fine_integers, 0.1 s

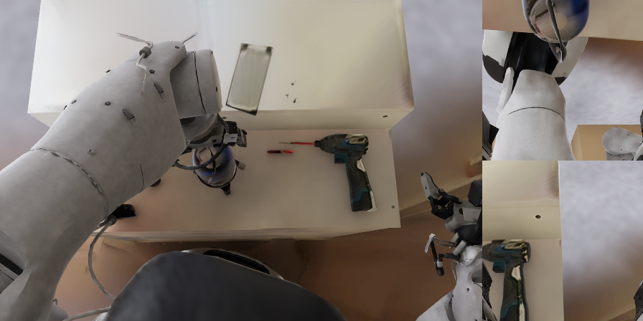R 454 -351 266, 93 25 -28, 26 -97 -1, 120. L 353 107 309, -1 -8 -100, 44 -90 7, 120. Camera 194 -4 984, 22 7 -97, 29 -96 0
45419,-35065,26553,-23722,-3029,-17778,12020,35281,10688,30950,29899,6841,-348,12020

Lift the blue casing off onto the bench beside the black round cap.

45419,-35065,26554,-23722,-3029,-17778,12020,35533,11122,30228,30205,7724,-100,12020
